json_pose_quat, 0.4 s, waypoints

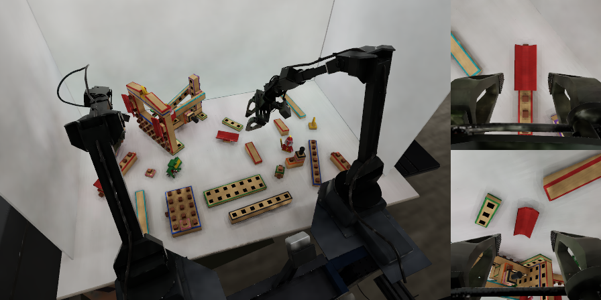R 436 -169 121, 25 37 -89, -90 43 -8, 63. L 453 367 147, -33 33 -89, 70 72 1, 56. Camera -220 190 828, 60 -24 -76, -38 -92 -1
{"right": {"position": [0.436, -0.169, 0.121], "rotation": [0.212, -0.525, 0.819, 0.089], "gripper": 0.063}, "left": {"position": [0.453, 0.367, 0.147], "rotation": [0.219, -0.363, -0.900, -0.095], "gripper": 0.056}}

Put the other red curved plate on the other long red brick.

{"right": {"position": [0.466, -0.121, 0.070], "rotation": [0.232, -0.434, 0.863, 0.118]}, "left": {"position": [0.452, 0.366, 0.146], "rotation": [0.215, -0.366, -0.900, -0.098]}}
